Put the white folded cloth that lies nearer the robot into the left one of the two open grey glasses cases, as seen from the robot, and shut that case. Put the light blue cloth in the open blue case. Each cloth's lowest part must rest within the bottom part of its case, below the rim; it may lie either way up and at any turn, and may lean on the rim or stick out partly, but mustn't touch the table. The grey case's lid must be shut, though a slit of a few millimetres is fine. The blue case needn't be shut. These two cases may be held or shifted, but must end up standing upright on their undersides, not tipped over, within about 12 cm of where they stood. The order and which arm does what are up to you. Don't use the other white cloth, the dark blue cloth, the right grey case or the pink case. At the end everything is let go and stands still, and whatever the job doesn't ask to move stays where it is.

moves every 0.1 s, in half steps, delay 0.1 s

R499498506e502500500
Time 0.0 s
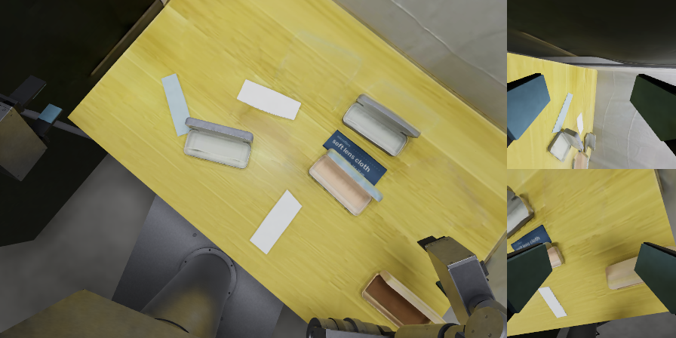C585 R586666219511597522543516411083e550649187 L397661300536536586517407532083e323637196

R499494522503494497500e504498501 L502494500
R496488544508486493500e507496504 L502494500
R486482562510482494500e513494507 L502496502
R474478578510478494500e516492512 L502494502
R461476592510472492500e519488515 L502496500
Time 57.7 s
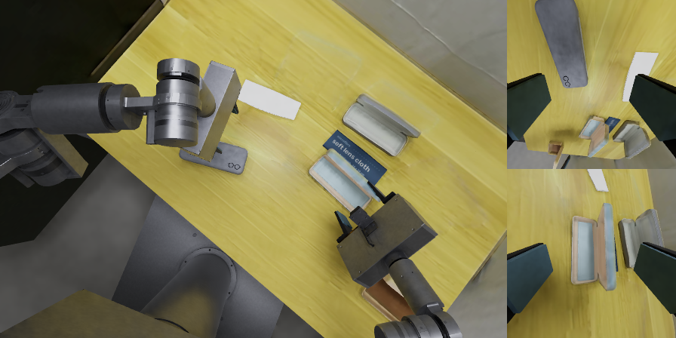C585 R551674248485579559564462567081e553657158 L483672285510599496537500593081e415612276

hold
hold
hold
hold
hold
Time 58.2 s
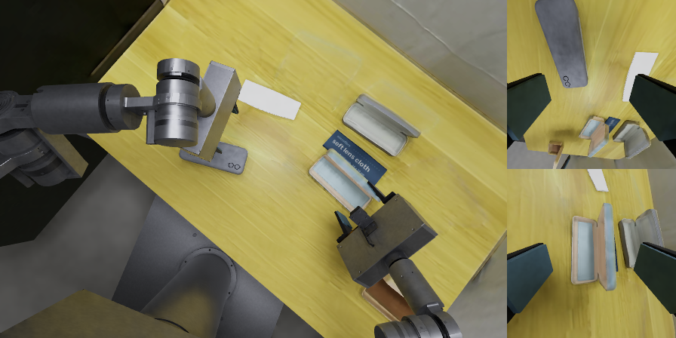C585 R551674248485579559564462567081e553657158 L483672285510599496537500593081e415612276

hold
hold
hold
hold
hold
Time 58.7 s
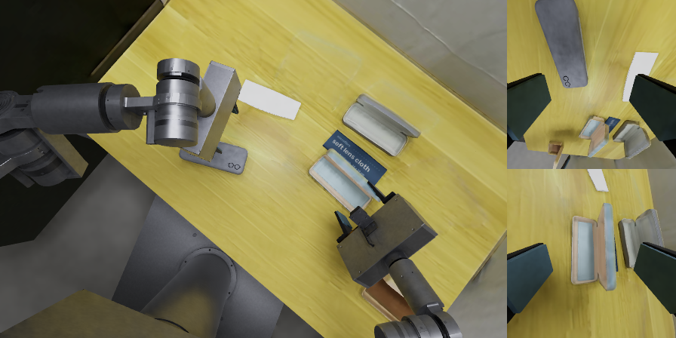C585 R551674248485579559564462567081e553657158 L483672285510599496537500593081e415612276

done
